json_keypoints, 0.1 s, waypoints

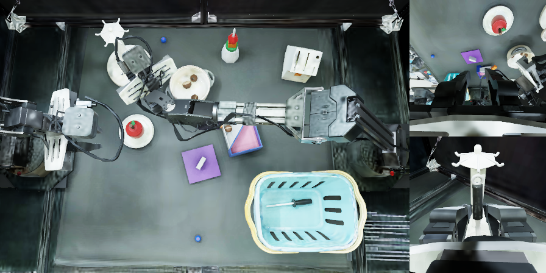R 227 186 151, 76 55 -36, 59 -81 2, 14. L 5 227 243, 0 -50 -86, 100 0 -1, 24. Camera -120 0 850, 21 0 -98, 0 -100 0
{"right": {"points": [136.6, 120.2, 194.5, 217.2, 199.6, 151.1, 237.2, 172.3, 151.7]}, "left": {"points": [5.1, 287.8, 346.8, 26.3, 227.4, 242.9, -17.2, 227.4, 243.2]}}

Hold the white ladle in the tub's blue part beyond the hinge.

{"right": {"points": [130.0, 118.7, 198.0, 214.6, 193.3, 156.0, 226.5, 177.2, 156.1]}, "left": {"points": [5.5, 286.9, 346.8, 26.9, 227.1, 242.7, -16.6, 227.2, 242.8]}}
